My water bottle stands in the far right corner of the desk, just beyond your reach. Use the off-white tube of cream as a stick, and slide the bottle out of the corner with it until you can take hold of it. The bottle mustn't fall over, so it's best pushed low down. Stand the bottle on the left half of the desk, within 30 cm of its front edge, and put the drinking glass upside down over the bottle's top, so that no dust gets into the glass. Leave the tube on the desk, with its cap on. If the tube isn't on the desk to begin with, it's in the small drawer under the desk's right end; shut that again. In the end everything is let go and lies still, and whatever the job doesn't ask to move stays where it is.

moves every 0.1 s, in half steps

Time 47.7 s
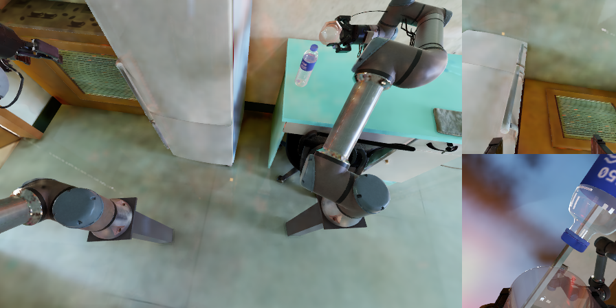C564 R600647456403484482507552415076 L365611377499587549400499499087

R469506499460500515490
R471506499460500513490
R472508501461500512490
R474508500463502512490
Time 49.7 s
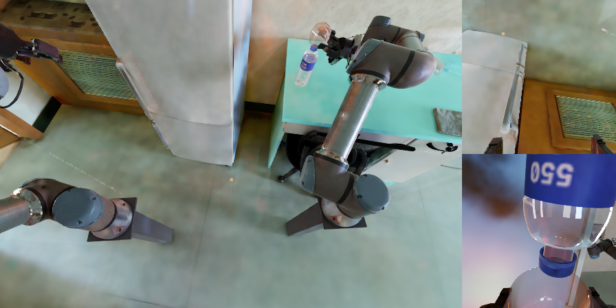C564 R591651456407463496501508400076 L365611377499587549400499499087

R492504499487500506490
R492504499487500506490
R492504499487500506490
R492504499488500504490
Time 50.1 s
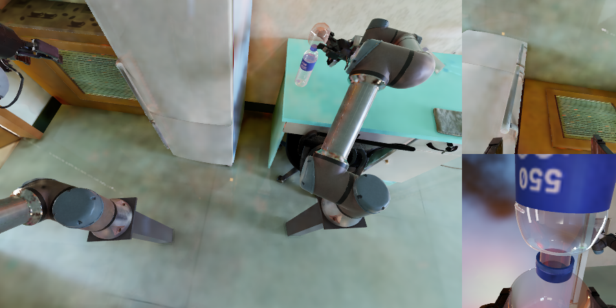C564 R590651456408461498500503400076 L365611377499587549400499499087

R494502499490500504490
R496502499494500501490
hold
hold
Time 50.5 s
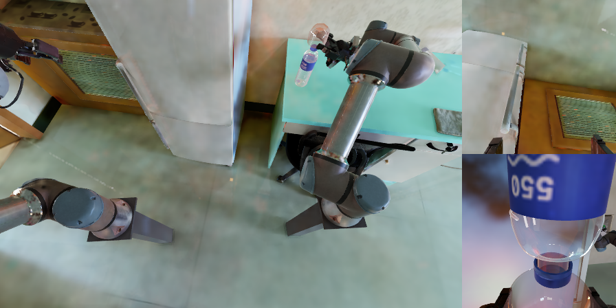C564 R589652456408460500500500400076 L365611377499587549400499499087

hold
hold
R500496500
hold
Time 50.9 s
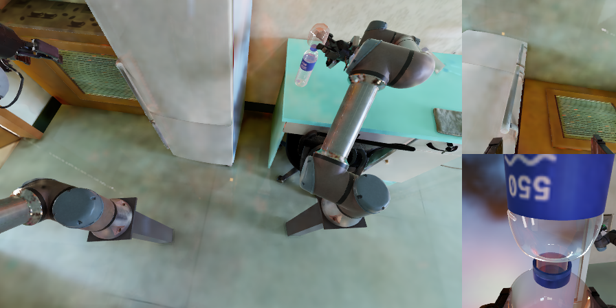C564 R589651456408460500500500400076 L365611377499587549400499499087

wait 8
R500514500
R500526498
R502538498
R502548498
R502550498
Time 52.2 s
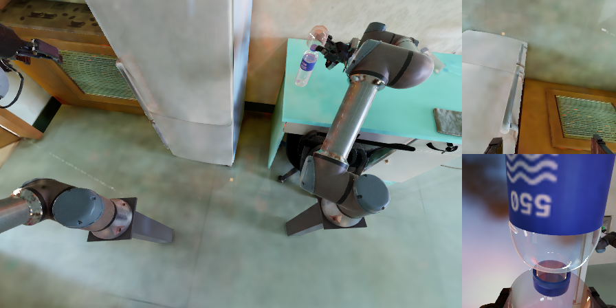C564 R589654456408461499500500400076 L365611377499587549400499499087

R504552497
R504548497
R504548499
R502548500
